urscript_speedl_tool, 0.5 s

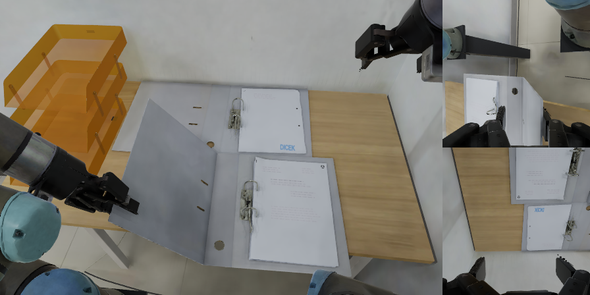R 278 346 448, 5 88 48, -99 0 11, 87. L -215 546 287, 58 81 -6, -81 58 8, 44. Camera 774, -4 78 62, 100 5 0

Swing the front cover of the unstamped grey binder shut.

speedl(in_tool([0.000, 0.000, 0.000, 0.00, 0.00, 0.00]), a=5) # right
rq_move(1) # right
speedl(in_tool([-0.079, -0.014, 0.006, -0.29, 0.00, 0.00]), a=5) # left
rq_move(128) # left
